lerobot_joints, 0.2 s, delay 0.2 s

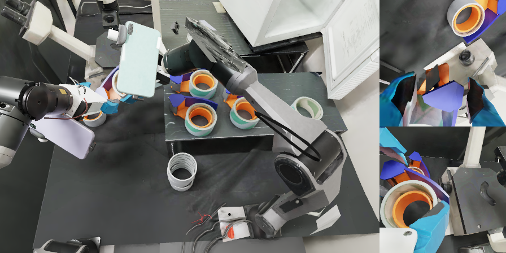R joints 33 99 -96 28 50 73, 409 74 235, 44 62 -65, 90 -26 35, 93. L joints -14 78 -77 6 61 -22, 392 157 193, 56 -12 -82, 56 79 27, 56. Camera -3 5 714, 45 -14 -88, -18 -98 7
{"right_j1.pos": 33.0, "right_j2.pos": 98.7, "right_j3.pos": -96.4, "right_j4.pos": 27.6, "right_j5.pos": 50.4, "right_j6.pos": 72.9, "right_grip.pos": 68, "left_j1.pos": -13.5, "left_j2.pos": 78.1, "left_j3.pos": -77.5, "left_j4.pos": 5.9, "left_j5.pos": 61.0, "left_j6.pos": -22.4, "left_grip.pos": 41}

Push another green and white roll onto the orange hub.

{"right_j1.pos": 33.1, "right_j2.pos": 99.8, "right_j3.pos": -96.9, "right_j4.pos": 26.7, "right_j5.pos": 50.9, "right_j6.pos": 74.2, "right_grip.pos": 44, "left_j1.pos": -13.5, "left_j2.pos": 78.2, "left_j3.pos": -77.3, "left_j4.pos": 5.6, "left_j5.pos": 60.9, "left_j6.pos": -22.4, "left_grip.pos": 18}
